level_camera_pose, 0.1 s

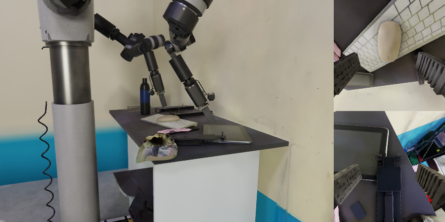R 155 200 952, 52 85 -4, -6 -1 -100, 80. L -17 198 1287, 28 96 2, -8 0 100, 80. Camera 301, 0 18 98, 100 0 0
R539550488552585496494499400080 L496549572528596502492500600080

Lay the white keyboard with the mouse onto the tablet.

R539549488552585496494499400080 L490554576527596489472519594080
